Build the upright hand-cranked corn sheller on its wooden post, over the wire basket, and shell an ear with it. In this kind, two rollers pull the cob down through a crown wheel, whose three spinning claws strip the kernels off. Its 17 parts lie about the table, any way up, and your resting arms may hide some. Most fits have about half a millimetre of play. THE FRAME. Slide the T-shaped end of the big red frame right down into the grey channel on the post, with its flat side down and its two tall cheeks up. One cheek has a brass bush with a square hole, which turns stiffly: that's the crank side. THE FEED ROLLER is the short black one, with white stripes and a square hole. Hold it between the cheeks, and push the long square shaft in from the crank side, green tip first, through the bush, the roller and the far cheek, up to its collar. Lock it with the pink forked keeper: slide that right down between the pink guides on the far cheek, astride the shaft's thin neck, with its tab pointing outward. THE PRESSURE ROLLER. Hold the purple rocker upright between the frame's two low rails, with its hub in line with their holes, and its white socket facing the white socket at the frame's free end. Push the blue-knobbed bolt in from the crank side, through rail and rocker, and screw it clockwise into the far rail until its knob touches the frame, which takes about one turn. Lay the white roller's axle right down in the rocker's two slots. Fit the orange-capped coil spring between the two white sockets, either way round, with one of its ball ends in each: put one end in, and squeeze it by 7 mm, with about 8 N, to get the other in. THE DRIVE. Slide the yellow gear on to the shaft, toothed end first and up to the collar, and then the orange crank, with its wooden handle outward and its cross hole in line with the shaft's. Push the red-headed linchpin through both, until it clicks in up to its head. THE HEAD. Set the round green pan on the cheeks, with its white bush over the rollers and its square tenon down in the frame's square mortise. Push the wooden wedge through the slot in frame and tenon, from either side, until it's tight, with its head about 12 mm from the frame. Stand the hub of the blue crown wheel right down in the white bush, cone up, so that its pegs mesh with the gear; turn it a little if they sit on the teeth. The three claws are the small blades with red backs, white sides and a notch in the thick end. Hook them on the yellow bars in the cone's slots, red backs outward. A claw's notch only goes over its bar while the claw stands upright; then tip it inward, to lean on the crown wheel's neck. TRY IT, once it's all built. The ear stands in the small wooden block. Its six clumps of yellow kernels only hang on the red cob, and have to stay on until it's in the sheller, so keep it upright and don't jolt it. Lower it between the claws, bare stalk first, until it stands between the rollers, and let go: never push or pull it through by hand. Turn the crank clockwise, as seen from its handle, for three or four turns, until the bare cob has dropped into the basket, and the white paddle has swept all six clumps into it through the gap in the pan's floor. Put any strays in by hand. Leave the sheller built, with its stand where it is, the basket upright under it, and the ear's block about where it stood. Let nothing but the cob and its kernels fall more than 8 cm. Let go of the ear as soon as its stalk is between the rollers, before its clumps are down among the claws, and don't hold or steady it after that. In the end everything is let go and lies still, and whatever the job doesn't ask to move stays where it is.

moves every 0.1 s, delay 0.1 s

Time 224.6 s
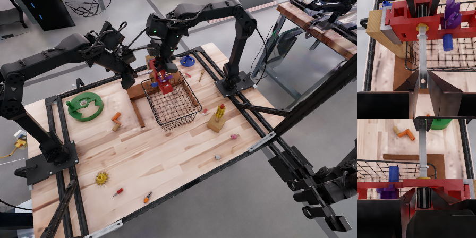C560 R476636395454588490457487590019 L454635385546582533542513410010

R500502501 L505500502500500499491
L502500502
L502501501
L503500502
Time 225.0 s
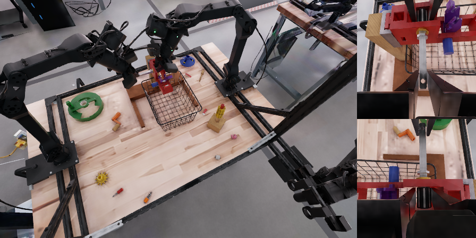C560 R476636395454588490457487590019 L455635386547582533541513410010

L504500503
L504500502
R501502500 L503500501
R500502501
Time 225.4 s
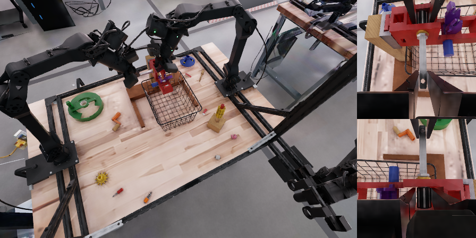C560 R476636395454588490457487590019 L456635387547582533542513410010

R500502501
R500502500
R500502500
R500502500
R500502500
hold
hold
R500502500
hold
R500502500
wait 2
R500501501500500500514
R500501501500500500505
R501502500
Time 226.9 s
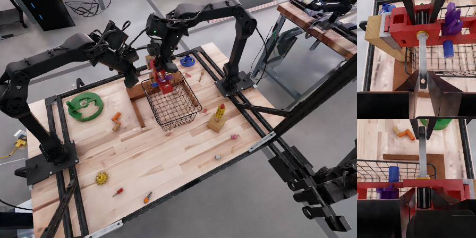C560 R476636396453588491458487590022 L457635387547582533542513410010

R501503499
hold
R500502500
hold
R501502500
hold
R500502500
R500502500
hold
R501502500
hold
R500503500
R500502499
R501502500
R500502500
hold
R501502499
hold
R501502500
L500500500500500500514
R500502500 L499500501500500500510
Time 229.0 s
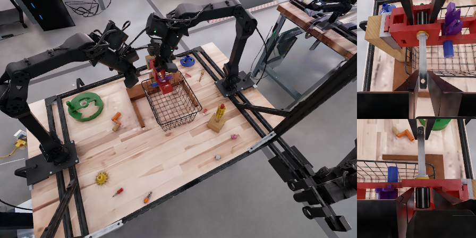C560 R476636396453588491458487590023 L457635387547582533542513410011

R500503500 L500500501500500500507
R500502500 L499503499
R501502499
R500502500
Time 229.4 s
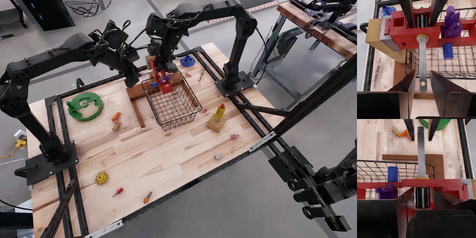C560 R476636396453588491458487590023 L458634387548581533541513410019

R500502500
hold
R501502500
R500502500
R500502500
hold
hold
R501503500
R501502500
R500502500
hold
R501502500
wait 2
R500503500
hold
R501502500
R501502500 L496494497
R500503500 L488482493
R500503500 L487478491
R501503500 L493486495
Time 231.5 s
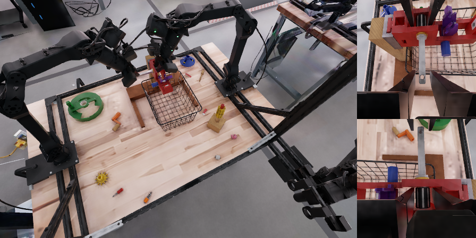C560 R476636396453588491458487590023 L456632386547582533542512410019

R501502500 L498497499
R501503500
R500503500
hold
R501502500
hold
hold
R500503500
R500503500
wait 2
R501502500
hold
R503497500
R506492501
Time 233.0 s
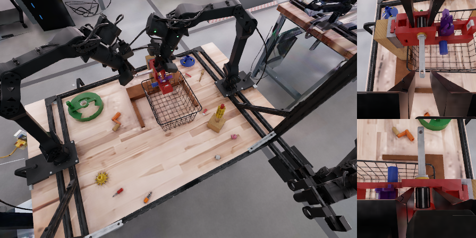C560 R476636396453588491458487590023 L454628384547581533542513410019

R508488502
R508485501
R508484502
R506485501
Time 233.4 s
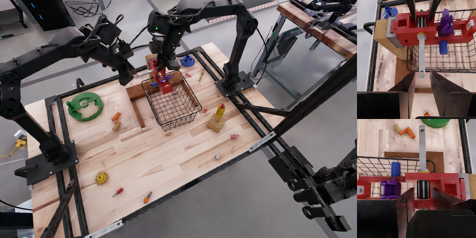C560 R479632396455589491457487590023 L454628384547581533542513410019

R503491501
R501496501
R500497500
R500498500
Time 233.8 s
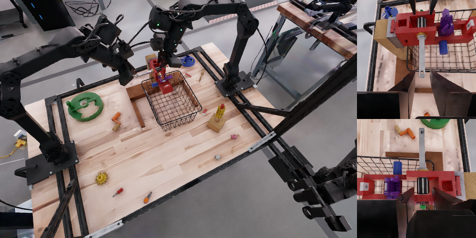C560 R480630397455589491457487590023 L454628384547581533542513410019

R499497500
R500498500
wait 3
R503495501500500500508
R506489501500500500508
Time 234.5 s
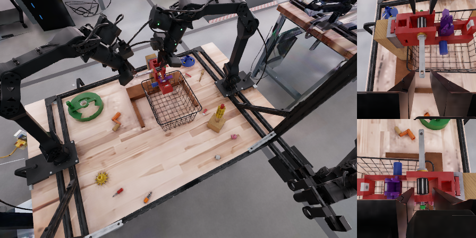C560 R480629397455589491457487590024 L454628385548581533542513410019

R507485501500500501505
R507486501
R507487501
R504492501
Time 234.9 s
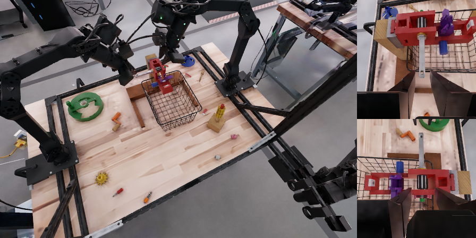C560 R482625397454588491457487589030 L454628385548581533542513410019

R501497501
hold
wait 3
R503502494501498499500
R512505477501493498500
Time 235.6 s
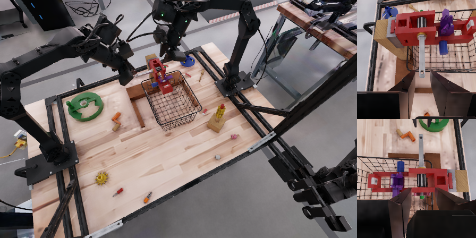C560 R483623397454588491457487589030 L454628385548581533542513410019

R525511456501486496500
R539515442502479494500
R552517437503475493500
R561518440504473493500
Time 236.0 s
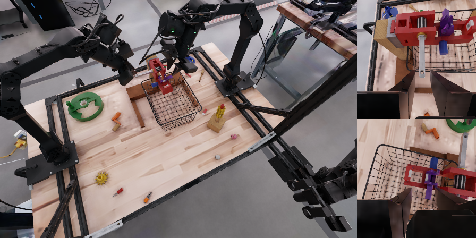C560 R495627379463591483437488577030 L454628385547581533542513410019

R563518449504474494500
R559517461504477495500
R548513474504482496500
R531508486503489498500
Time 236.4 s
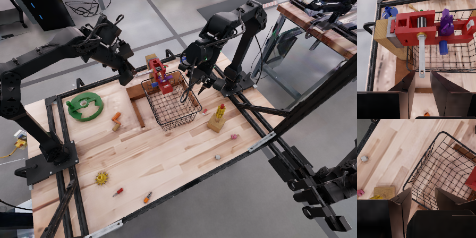C560 R519633360477595478414491551030 L454628385547581533542512410019

R513503495501496499500
R503500499
hold
hold
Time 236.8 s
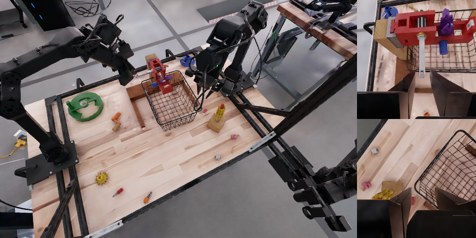C560 R525635358479595478411491545030 L454628385547581533542512410019

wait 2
R503504495502498499500
R512517481506492496500
R525534464511485493500
R542551454516479491500
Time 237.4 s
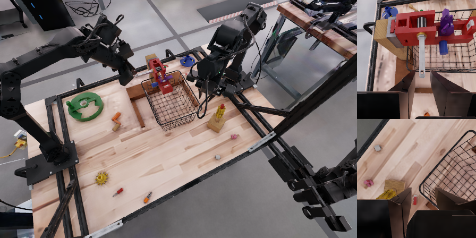C560 R527637355482596480409492541030 L454628385547581533542512410019

R557561452519474491500
R569567459522472492500
R572567472523473495500
R568561485521476498500
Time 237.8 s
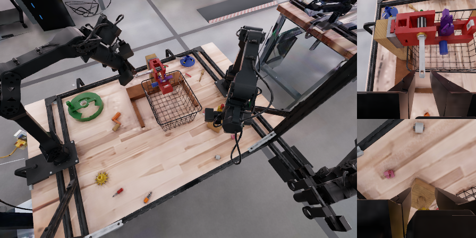C560 R552663337498600507400498502030 L454628385547581533542512410019

R555548495516481499500
R534530500510489500500
R513512500504496500500
R502502500
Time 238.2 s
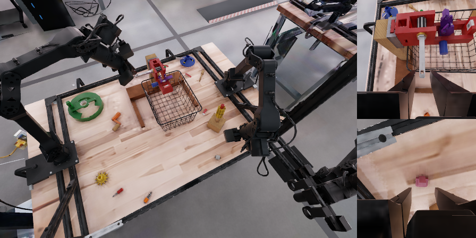C560 R571680335495597525402501479030 L454628385547581533542512410019

hold
hold
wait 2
R500509502501501501500
R498523505502502503500
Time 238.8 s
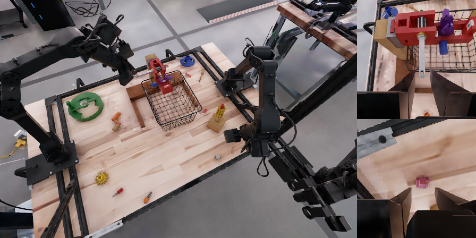C560 R571681335495596526402501479030 L454628385547581533542512410019

R498528507502503504500
R499516504501502502500
R499504502
hold
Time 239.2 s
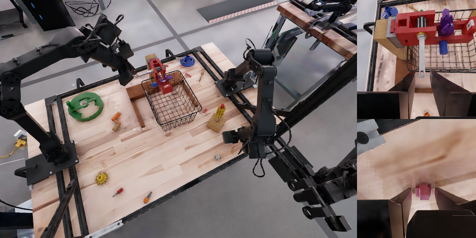C560 R570688337492596527402497482030 L454628385547581533542512410019

hold
hold
hold
hold
R500501500501500500470
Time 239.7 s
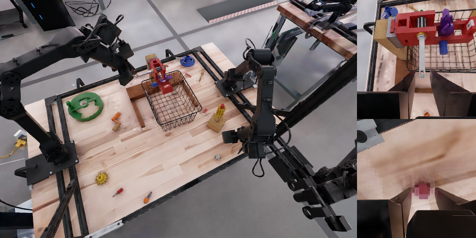C560 R570688337492596527402497482030 L454628385547581533542513410019

R501500499500500500470
R500500499500500500482
R500500500500500500490
R499500501500500500490
